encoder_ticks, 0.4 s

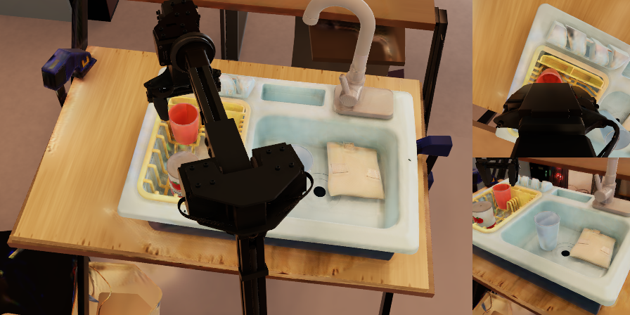R joints 22 17 -12 0 82 -1, 351 139 127, 0 2 -100, 37 -93 -2, 51. Camera -160 5 744, 57 7 -82, 12 -99 0
2302,2236,1916,2052,2983,2040,51

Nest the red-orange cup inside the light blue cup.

2311,2233,1917,2047,2982,2049,52
